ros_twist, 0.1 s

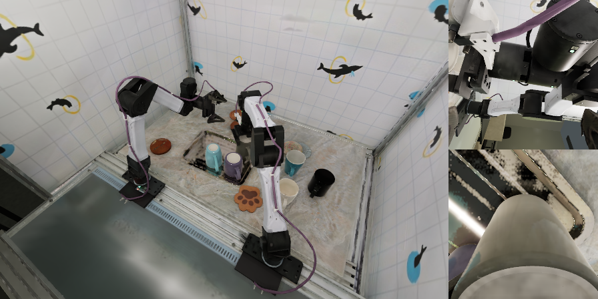R 374 -10 100, 3 2 -100, 72 -69 1, 78. L 372 108 236, 1 -100 0, 13 0 99, 96. Camera -249 -264 783, 58 34 -74, 51 -86 0

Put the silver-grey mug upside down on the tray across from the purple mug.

right_twist: {linear: {x: 0.002, y: 0.007, z: -0.003}, angular: {x: -0.03, y: 0.06, z: 0.00}}
right_gripper: {position: 0.063}
left_twist: {linear: {x: 0.000, y: 0.000, z: 0.000}, angular: {x: 0.00, y: 0.00, z: 0.00}}
left_gripper: {position: 0.096}
